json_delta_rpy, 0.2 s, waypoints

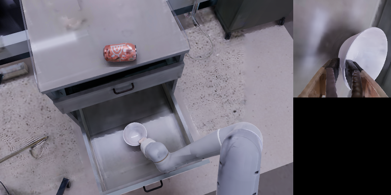R 476 -63 -433, 50 18 -85, 81 24 53, 7. Camera 244 3 829, 34 -14 -93, -38 -93 0

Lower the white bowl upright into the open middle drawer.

{"arm": {"position": {"x": 0.1, "y": -1.2, "z": -1.0}, "rotation": {"roll": -0.1, "pitch": 0.0, "yaw": -0.5}, "grip": 0.28}}
